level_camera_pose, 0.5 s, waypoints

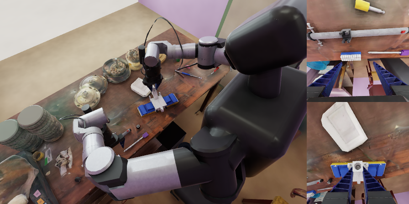R 6 819 609, -1 100 0, 91 1 40, 28. L -200 842 215, 14 98 -16, 77 -1 63, 99. Camera 910, 0 85 53, 100 0 0
R501705402499600500591501540028 L450711304514598484577499563099

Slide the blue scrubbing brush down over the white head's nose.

R501705402499600500591501540000 L445714298517597480576500565100
